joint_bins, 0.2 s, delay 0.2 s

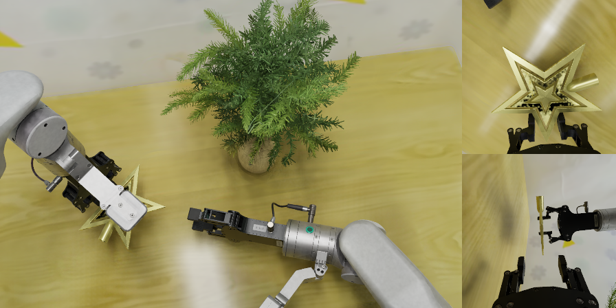R joints -2 15 -24 -80 -95 -45 -21, 374 46 82, 37 92 -9, 2 8 100, 46. L joints -77 41 99 -78 4 -13 -65, 453 199 82, 0 -14 -99, -67 74 -11, 31. Camera 116 41 893, 41 -7 -91, -17 -99 0

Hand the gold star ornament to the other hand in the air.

129 127 126 128 127 128 128 161 127 126 129 120 134 126 131 0
